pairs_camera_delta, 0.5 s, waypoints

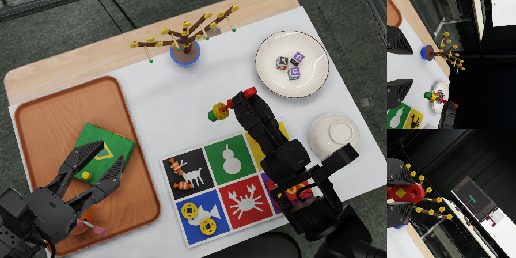R 101 -60 753, -51 -83 22, 64 -20 74, 28. L -155 48 693, 54 -64 54, 82 55 -16, 43. Camera 877, 0 -26 -96

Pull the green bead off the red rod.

R: position x=-1 y=+3 z=+0 rotation rx=-14.3 ry=-23.2 rz=+6.5 grip=-28 | L: position x=+42 y=-54 z=+4 rotation rx=+1.4 ry=+1.9 rz=+4.7 grip=-1
